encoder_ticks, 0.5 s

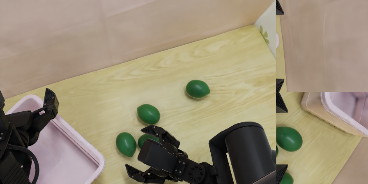R joints 1 -33 45 -144 -42 68 -36, 288 10 85, 56 42 -71, 68 -72 12, 92. L joints -1 19 7 -141 53 80 27, 480 213 208, 82 -14 -56, -16 -99 2, 108. Camera 164 54 825, 33 -13 -93, -38 -93 0
2064,1671,2557,406,1574,2819,1635,92,2033,2269,2131,442,2646,2963,2357,108

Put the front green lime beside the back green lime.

2006,1702,2641,581,1662,2696,1705,92,2033,2269,2131,442,2646,2963,2357,108
